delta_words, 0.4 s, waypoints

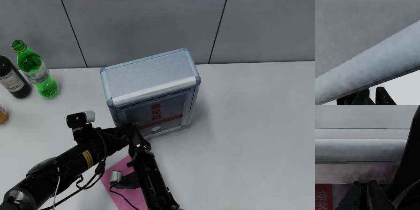R -72 723 265, -36 1 93, -1 -100 1, 4. L -81 693 262, 63 45 64, 70 -69 -20, 5. Camera 861, -1 91 42, 100 1 0

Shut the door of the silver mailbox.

R right 1 down 2 near 38 tipleft 2 close 4 L left 21 up 7 away 8 tipaway 1 ccw 2 close 1
